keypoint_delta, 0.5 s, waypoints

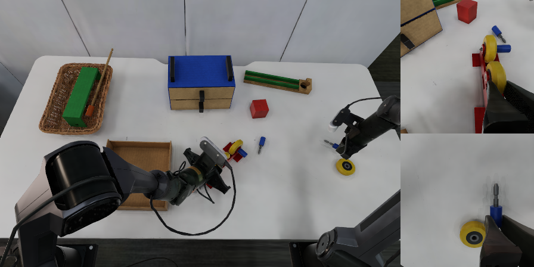R 492 693 327, -5 100 0, 67 3 74, 16. L 76 678 262, 54 65 54, 70 1 -71, 18. Camera 733, 3 88 47, 100 -3 0

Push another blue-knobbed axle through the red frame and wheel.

R343481468440475467418488441 L500500500488500512512500487
